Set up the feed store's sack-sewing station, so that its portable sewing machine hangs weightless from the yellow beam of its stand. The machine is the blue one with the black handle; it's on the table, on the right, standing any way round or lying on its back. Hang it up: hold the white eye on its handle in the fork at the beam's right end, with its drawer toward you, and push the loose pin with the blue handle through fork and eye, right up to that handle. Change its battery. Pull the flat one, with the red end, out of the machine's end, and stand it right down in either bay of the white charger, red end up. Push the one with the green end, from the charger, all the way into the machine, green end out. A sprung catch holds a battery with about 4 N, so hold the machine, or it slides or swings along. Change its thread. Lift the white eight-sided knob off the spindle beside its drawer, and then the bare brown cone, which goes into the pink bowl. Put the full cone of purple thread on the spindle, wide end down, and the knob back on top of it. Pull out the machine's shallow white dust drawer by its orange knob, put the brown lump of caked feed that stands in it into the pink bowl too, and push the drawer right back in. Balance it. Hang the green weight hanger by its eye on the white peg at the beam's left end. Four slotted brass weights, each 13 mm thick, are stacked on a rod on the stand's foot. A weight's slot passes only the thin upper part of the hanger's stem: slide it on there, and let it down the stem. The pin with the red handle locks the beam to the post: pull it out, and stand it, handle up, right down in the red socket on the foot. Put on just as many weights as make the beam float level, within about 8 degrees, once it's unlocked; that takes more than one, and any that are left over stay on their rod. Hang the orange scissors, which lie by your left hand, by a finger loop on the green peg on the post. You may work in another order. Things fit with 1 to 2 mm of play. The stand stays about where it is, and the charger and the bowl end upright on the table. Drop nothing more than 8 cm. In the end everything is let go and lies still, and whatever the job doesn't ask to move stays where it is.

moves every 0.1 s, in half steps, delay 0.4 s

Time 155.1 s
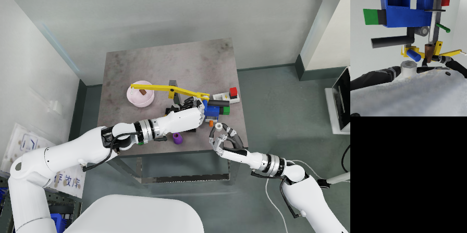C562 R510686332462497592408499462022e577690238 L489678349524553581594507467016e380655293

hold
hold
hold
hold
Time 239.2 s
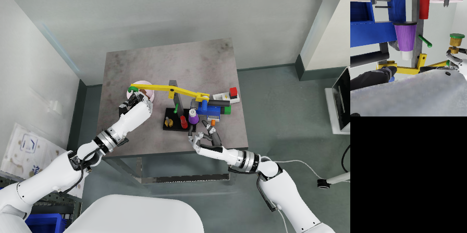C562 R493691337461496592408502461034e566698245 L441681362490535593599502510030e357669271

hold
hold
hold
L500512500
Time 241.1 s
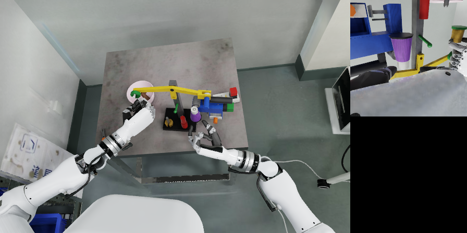C562 R493691337461496592408502461035e566698245 L442690362490535593600502510040e358673270

hold
hold
hold
hold
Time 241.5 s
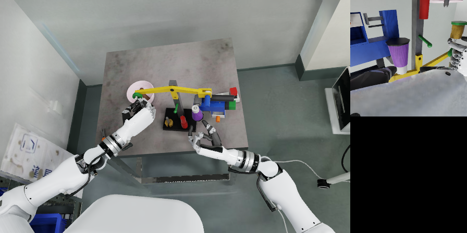C562 R493691337461496592408502461035e566698245 L442690362490535593600502510041e358673270

hold
hold
hold
hold
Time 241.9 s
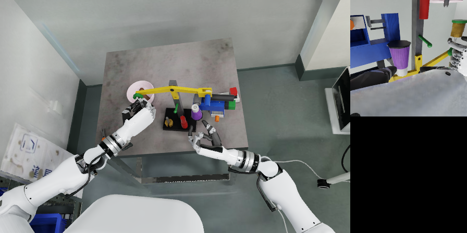C562 R493691337461496592408502461035e566699244 L442690362490536593600502510041e358672270

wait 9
R508498495493504513500 L500492480
R517496490489510527500 L502484460
R520500484485510532500 L495488452491494493500
R518504484481510532500 L485494455482486484500
R519502486481510532500 L476504464478484480500
R517504486481510532500 L471510471476484478500
R517504488482510534500 L466514480476484478500
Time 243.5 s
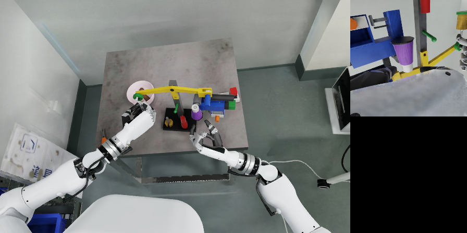C562 R496690336467496594407485467035e566701241 L442688356490539592599500511042e356672268

R515502488482508534500 L464514484476484478500
R515502488481508532500 L463518488474482479500
R515502490481508532500 L463516490476482478500
R513504491482506534500 L461516492476482478500
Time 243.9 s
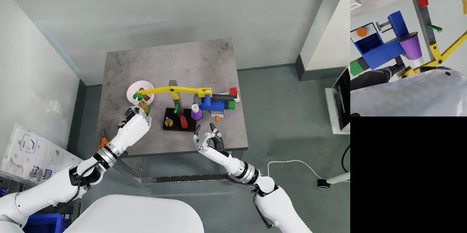C562 R500690334475501597411460477035e565705234 L437690350487556582597488523042e354671264

R513502491482506534500 L459518492476482478500
R513500493479506532500 L459518492476482478500
R513500493479506532500 L459520492476482478500
R511500493481504532500 L457520496476482478500
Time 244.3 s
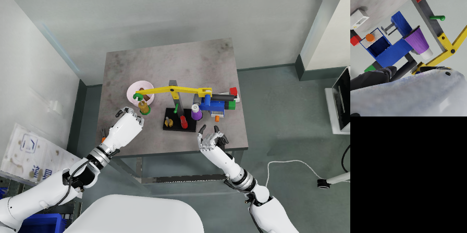C562 R503690332479509597422438488035e562708228 L430694348489573568590479538042e351669261

R512502495482504534500 L457520496476482478500
R512500495482502534500e479516474 L455518497476482478500
R512500495480502534500 L457518496474482479500
R510502495480502534500 L455518497476482480500
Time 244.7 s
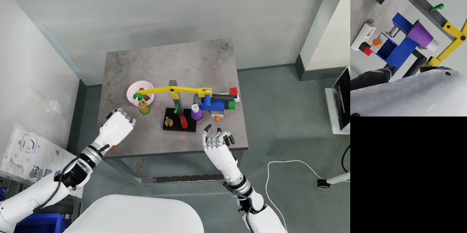C562 R506689331480517596439421501035e560711224 L423699346495585552581473552042e348667257

R510500495481500532500 L457518496476482480500
R510500497481500532500 L455520497476482480500
R512500497482500534500 L457520496476482478500
R510498497482498534500 L457522494476484478500e494498483
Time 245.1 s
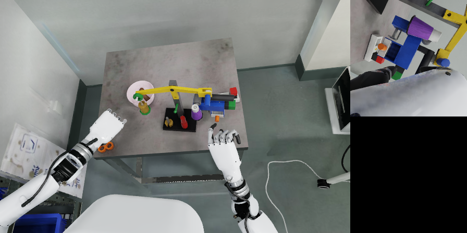C562 R508689330477524594457411513035e557713220 L416703345503593536571472565042e346664254

R510498497482496534500 L457522494476484480500
R510498497483496534500 L459524494474482479500
R510498497483496532500 L459524494474482479500
R512498497483496532500 L459526494474482481500
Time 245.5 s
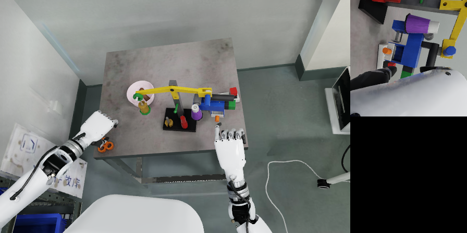C562 R510689330470531590479406525035e555714218 L409707344515597520558475578042e345662252

R512498497485494534500e487506489 L461526492474482481500
R510498499485494534500e487508489 L467528491474482481500
R508502497483494534500 L469530491474484481500
R510498499485492534500 L481532492476484480500
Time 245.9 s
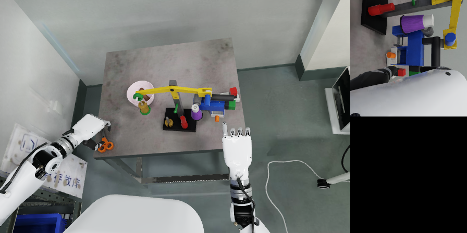C562 R513688329459534585504408539035e554715216 L400712343531595502543484589042e344662249

R512498499487490534500 L489534493478484480500
R512498499487490534500 L497522494487492489500
R510500497487490534500 L498508498
R510498497489490533500
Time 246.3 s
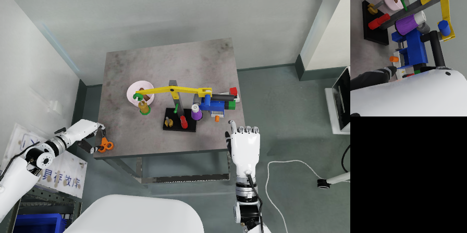C562 R516688329446531579524416549035e552715214 L395718341546588490531495595042e344663249

R512500499490490535500
R514500499492488535500
R514502497491488533500
R516504496491488533500
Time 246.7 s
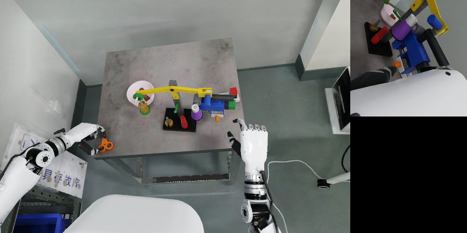C562 R518687329436524573538427557035e552715213 L395721340550585486527500596042e345664250

R514502499494486535500
R516502498496486535500
R518502498496486535500
R518504498496486535500
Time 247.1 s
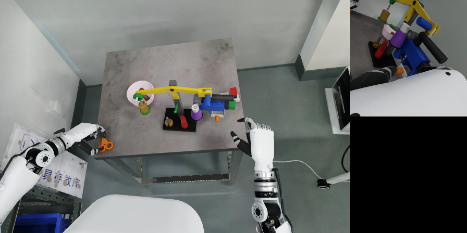C562 R521686329425510566549442565035e551716211 L395721340550585486527500596042e345664250

R518504498497488532500
R512504499498494518500
R510504497500494516500
R510500497502492520500
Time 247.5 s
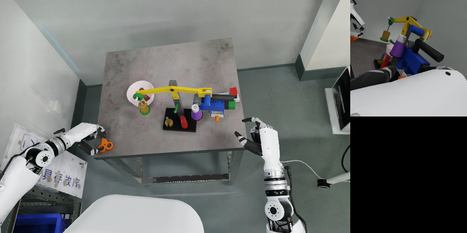C562 R525686328418491557555458572035e550716210 L395721340550585486527500596042e345664250

R512502499500492520500
R508502499499494514500
R510500497502492518500
R512498497503488526500
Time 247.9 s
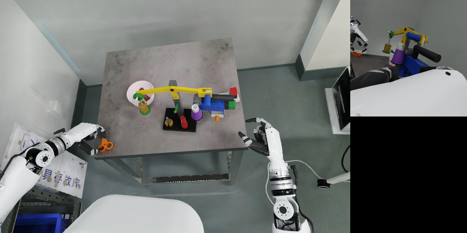C562 R528686328417477551556467576035e549717210 L395721340550585486527500596042e345664250

R510500501502492518500
R504500502501498506500e488506505
Re490504503
hold
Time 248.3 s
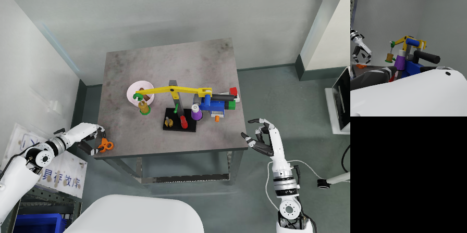C562 R530686327418464545555475580035e548717210 L395721340550585486527500596042e345664250

hold
hold
L506510497
L510516497
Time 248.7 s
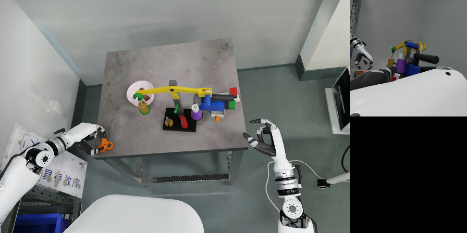C562 R530686327419462544555477580035e546718210 L395721340550585486527500596042e345665250

L512520497
L508514497500502500500
L506512497
L506514497
L508516495
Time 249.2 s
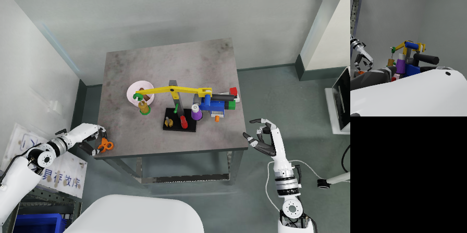C562 R530686327419462544555477580035e546718210 L396723340550586486527499596042e345666250

L508516495
L506516495498502500500
L502514496498502500460
L500506498500500500460
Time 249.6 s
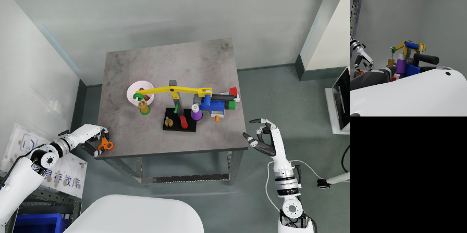C562 R530686327419462544555477580035e546718210 L397725340550586487528499596042e345667250

L500502498500500500472
L500502498500500500472
L500502498500500500472
hold
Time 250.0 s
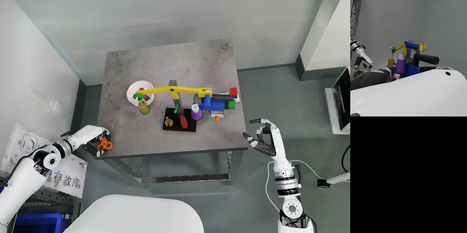C562 R530686327419462544555477580035e546718210 L398727340550586486529499596031e346668250

hold
hold
hold
L500486498
L500472498
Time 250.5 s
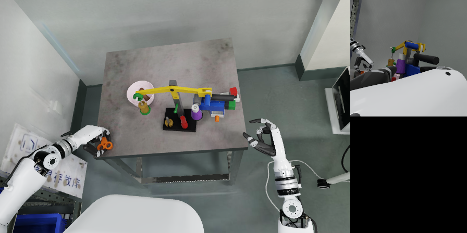C562 R530686327419462544555477580035e546718210 L398727340550586486529499596031e346667250

L513456505507494493490
L527448509515490488490
L547458507520488484490
L561466506522486482490
L546482499515492486490
L550484499514492484490
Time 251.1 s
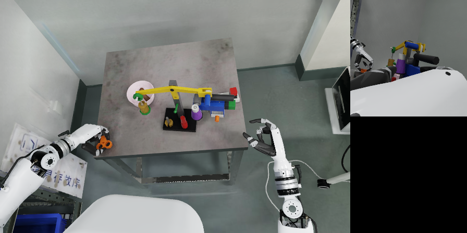C562 R530686327419462544555477580035e546718210 L400720340554584491525494597031e345666249

L559478506520486482490
L550486499515492486490
L550484499516492484490
L559476504522486482490
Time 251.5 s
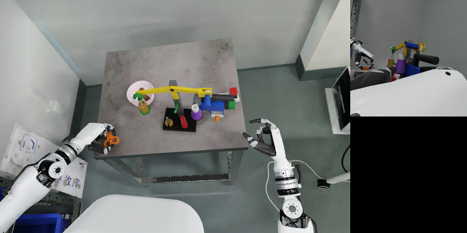C562 R530686327419462544555477580035e546718210 L409715341561579505517480597031e344668246

L548486497513492487490
L548486497514492484490
L557476504522484480490
L550486497514492484490
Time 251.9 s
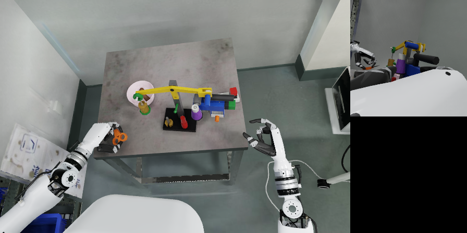C562 R530686327419462544555477580035e546718210 L419712341568570521506467594031e347675245

L550484497514492484490
L557474502522486482490
L578474498524486475490
L576472500524486475490e590588492
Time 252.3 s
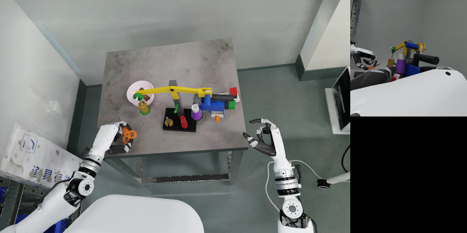C562 R530686327419462544555477580035e546718210 L429708341573559534494456589031e353686244

L546482499514490484490e561558491
L544484501512490485490
L555474506520486482490
L549482503514492484490
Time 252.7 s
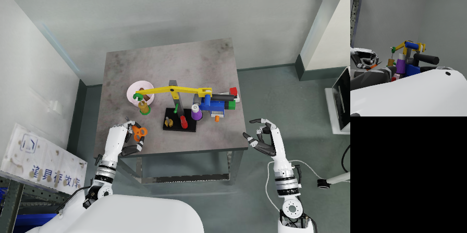C562 R530686327419462544555477580035e546718210 L442703341576541551478442579031e365701244

L547480505514490484490
L553472510520486484490
L551480507514492484490
L543482509511492487490e576526494
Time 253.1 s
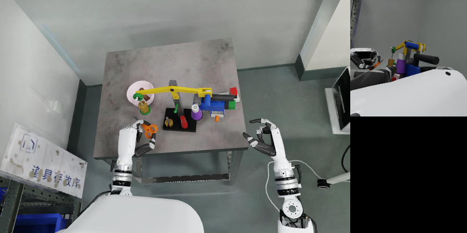C562 R530686327419462544555477580035e546718210 L451700341576527559467438571031e379711243

L537482512513490489490e576522494
L537484510511492487490
L529488511509494491490
L523486508507496493490
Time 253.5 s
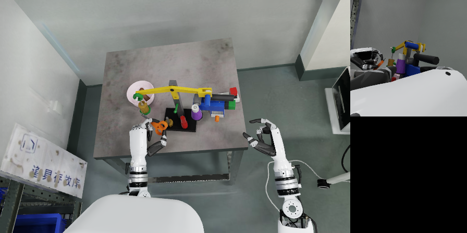C562 R530686327419462544555477580035e546718210 L460696343573514567456434561031e393717243

L517490510508496495490
L513492511508496495490
L511496513506496495490
L509494513506496495490
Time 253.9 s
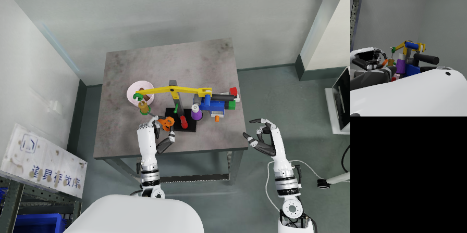C562 R530686327419462544555477580035e546718210 L466694344570504571449434555031e403719243

L509492513506496495490
L509492513506496495490e512494523
L505494508e504496520
L502496504
